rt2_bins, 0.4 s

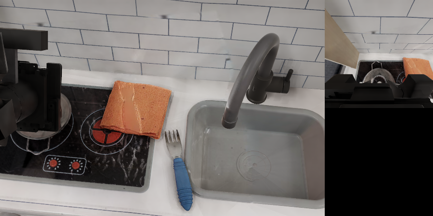R 411 76 32, 73 -1 -69, 0 -100 1, 53. Camera 74 -158 586, 55 5 -83, 10 -100 0

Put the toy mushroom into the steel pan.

0 105 128 176 128 129 128 52
